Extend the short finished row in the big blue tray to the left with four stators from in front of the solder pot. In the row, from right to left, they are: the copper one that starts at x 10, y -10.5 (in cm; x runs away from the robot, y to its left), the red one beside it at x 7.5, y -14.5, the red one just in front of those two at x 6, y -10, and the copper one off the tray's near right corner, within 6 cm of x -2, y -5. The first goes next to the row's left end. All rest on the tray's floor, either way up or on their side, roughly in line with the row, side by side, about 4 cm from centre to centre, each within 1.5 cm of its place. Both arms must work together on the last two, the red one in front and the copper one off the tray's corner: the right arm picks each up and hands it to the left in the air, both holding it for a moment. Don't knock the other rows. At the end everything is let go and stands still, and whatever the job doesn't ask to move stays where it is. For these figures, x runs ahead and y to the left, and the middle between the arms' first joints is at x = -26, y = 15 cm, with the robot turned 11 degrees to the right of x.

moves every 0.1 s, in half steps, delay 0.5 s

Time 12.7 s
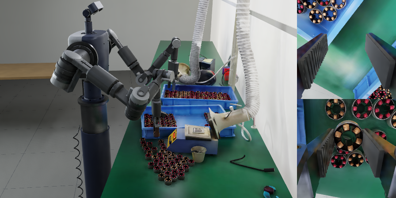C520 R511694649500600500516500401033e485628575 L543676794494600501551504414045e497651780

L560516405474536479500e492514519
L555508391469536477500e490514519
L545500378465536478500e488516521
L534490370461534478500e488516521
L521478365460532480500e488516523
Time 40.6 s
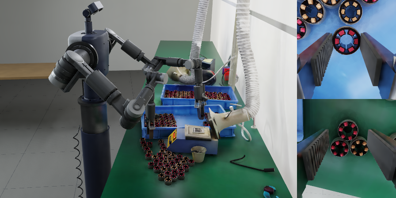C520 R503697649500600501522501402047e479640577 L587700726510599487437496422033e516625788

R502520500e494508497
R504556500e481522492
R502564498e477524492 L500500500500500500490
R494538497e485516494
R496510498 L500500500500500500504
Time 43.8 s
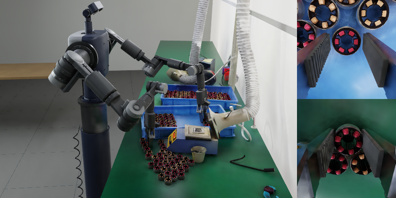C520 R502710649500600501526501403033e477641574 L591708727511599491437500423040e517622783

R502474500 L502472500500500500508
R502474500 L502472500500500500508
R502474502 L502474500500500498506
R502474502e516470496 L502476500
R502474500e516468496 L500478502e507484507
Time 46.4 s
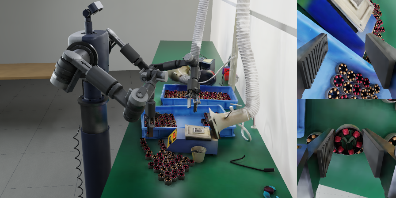C520 R503694649500600501526501403033e483629573 L564668683487552415428437472045e507642794

L506454540479492494500e475522509
L504484516492496499500e490508503
hold
hold
hold
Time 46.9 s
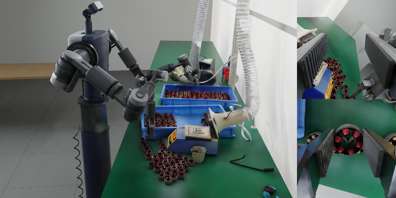C520 R503694649500600501526501403033e483629573 L566630692498497400423436503045e495657800

hold
R503496510502502500500e503502506
R514486535511508505500e504506514
R529470567523516512500e505514526
R545452598536524516500e504522536
R559432618549532521500e503526544
R572408627557536526500e503530550
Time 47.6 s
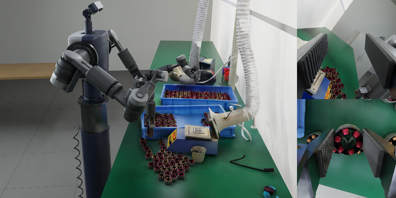C520 R503694649500600501525501403033e483630573 L567626696501491400422438505045e492659801

R586388621564540531500e502530556
R599370612570542535500e503530560
R612358588575542538500e501530560
R619356559577542540500e498528559
R622366527575540538500e496526555
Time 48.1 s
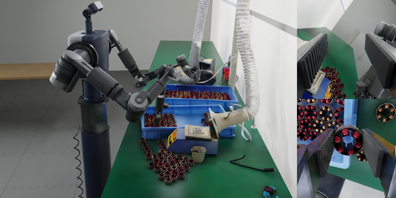C520 R514681670490594532503532405032e485633581 L567626696501491400422438505045e492659801

R619382499570538537500e495522549
R608404480562532535500e495518543
R591430468551526529500e496512537
R569452468541520522500e495512527
R540476480524512514500e496508515
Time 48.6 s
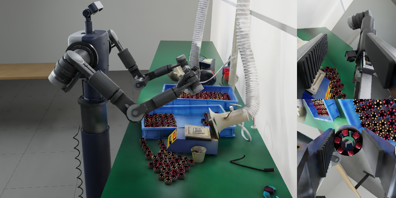C520 R542646693488549586456575451032e485640595 L567626696501491400422438505045e492659801

R515494492509504505500e499504506
hold
hold
hold
hold
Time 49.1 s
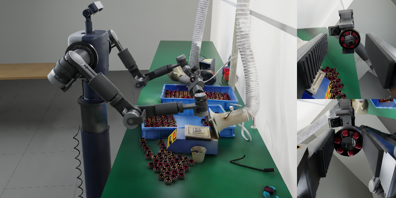C520 R566626687505504600431572501032e484644604 L567626696501491400422438505045e492659801

L499500492
L498500484
L498500478
L499500476
L499500474
L497498476
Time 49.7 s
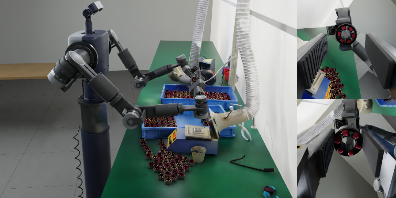C520 R567626686506502600429571503032e484644604 L567626696501491400422438505045e492659800

L497498476e506496501
L497498476e508494503
L498502480
L498500486
L499500492500500498481
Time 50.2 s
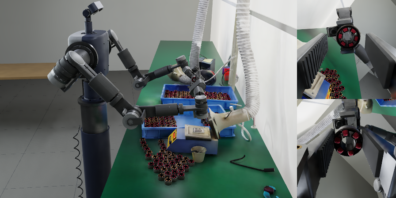C520 R567625686506502600430571503032e484644604 L567626691502490400422437505045e492659798

L500500498500500498481
L500500498500500500487
L500500500500500500494
L500500500500500500494
L500500500500500500494
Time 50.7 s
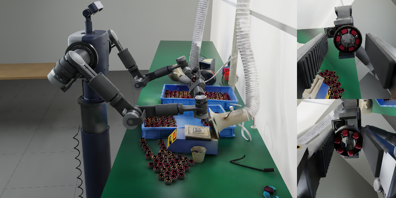C520 R567625686506502600430571503032e484644604 L567626687502490400422437505042e493659797

L500500500500500500504
hold
hold
hold
R500500500500500500517
R500498500500500500517
R500500500500500500514
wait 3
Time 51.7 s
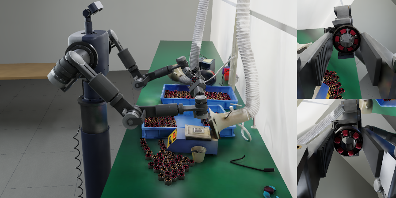C520 R567626686506502600429571503034e484644604 L567626686502490400422438505033e493659797

hold
R499494494 L501496506
R499490488 L501490510
R498488484 L502488514
R500486482 L502486518e509492525
R500484482 L502484520e509492527
R500484482 L502488520
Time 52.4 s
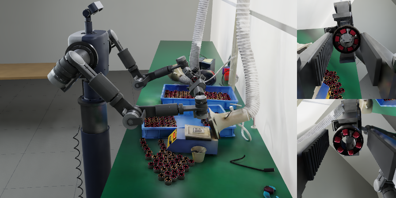C520 R567625686506501600430571503047e484644604 L567626686502490400422438505033e493659797

R500486482 L502486520
R500486480 L502484520
R500484480 L502484520
R500484480 L502484518
R501490490 L501492512
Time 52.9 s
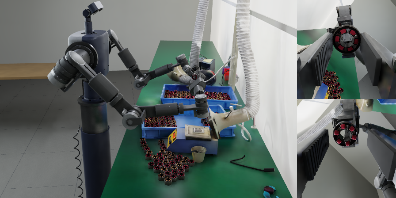C520 R566622683505501600429571503047e484644602 L567623690502490400422437505033e494658801

R502498496 L500498504
hold
hold
hold
R491506507496498496500e500502498
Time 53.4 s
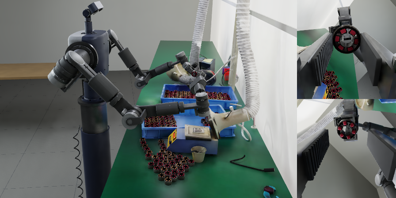C520 R566619679505501600429571503047e485642600 L567619694501491400422438505033e495657804

R467526526482490484500e498502496
R433554548466480469500e497500494
R402584559453470455500e497500488
R377614556444458444500e494500485
R361636537437446437500e496498480
R354652512434436431500e496496478
R355658482434428431500e495496474
